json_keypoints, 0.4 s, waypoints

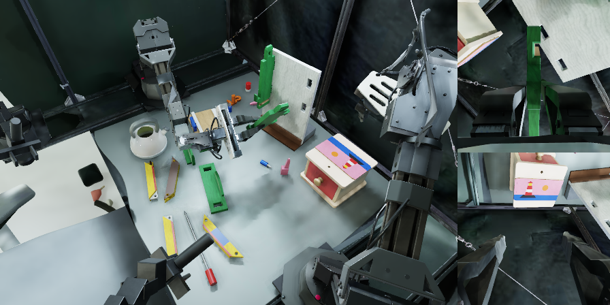R 175 -333 367, 39 29 -87, -21 95 22, 61. L 99 -59 200, 98 -19 -4, 18 82 55, 12. Camera -311 -529 794, 35 55 -76, 84 -55 -1
{"right": {"points": [127.5, -367.6, 471.4, 182.9, -371.3, 357.6, 166.1, -294.2, 375.7]}, "left": {"points": [-18.8, -36.2, 204.6, 101.8, -46.1, 208.6, 96.1, -72.0, 191.2]}}

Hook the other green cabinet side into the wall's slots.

{"right": {"points": [138.1, -361.9, 464.2, 190.4, -369.6, 348.9, 174.6, -291.0, 365.6]}, "left": {"points": [30.0, -71.4, 198.2, 150.1, -61.9, 199.5, 150.0, -81.1, 193.8]}}
